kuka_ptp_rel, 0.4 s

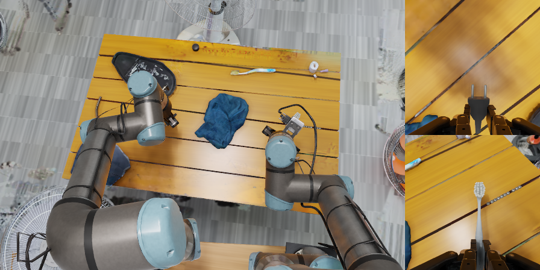R joints 95 -90 144 -166 -98 -145, 412 -144 69, 39 -11 -91, -50 -86 -11, 11. L joints -73 -92 -129 -48 85 -300, 441 244 68, 4 -8 -100, 68 73 -3, 26. Camera 73 -2 1207, 27 10 -96, 13 -99 -7

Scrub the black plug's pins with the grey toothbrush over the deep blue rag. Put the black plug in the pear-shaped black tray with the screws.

R: PTP_REL {A1 -16.25, A2 -6.43, A3 -2.56, A4 28.94, A5 31.69, A6 -17.85}
R: GRIP(0.0)
L: PTP_REL {A1 2.63, A2 0.01, A3 -1.63, A4 4.75, A5 -17.66, A6 -2.13}
L: GRIP(0.4)
